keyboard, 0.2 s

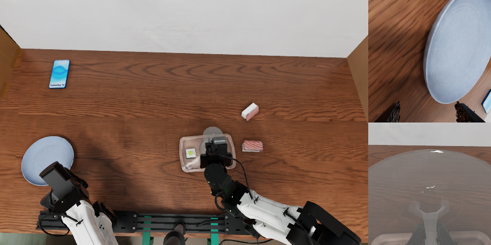R 106 774 265, -6 26 96, 100 -1 7, 7. L -405 838 143, -51 77 37, -63 -63 45, 41. Camera 919, 1 92 40, 100 -1 0

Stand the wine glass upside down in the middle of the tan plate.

R> a1 f2 z39 L> a8 f13 w5 x1
